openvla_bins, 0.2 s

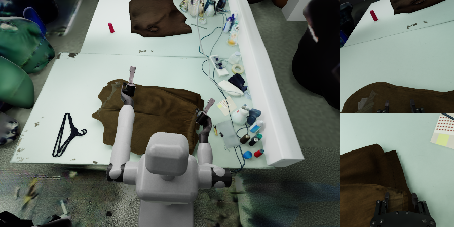R 245 -14 1433, 12 -19 97, 82 57 1, 52. L -340 -246 1457, -25 -34 91, 95 11 30, 49. Camera 1288, 2 -49 -87

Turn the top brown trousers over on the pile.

127 128 127 128 128 128 38 127 127 127 129 128 129 25
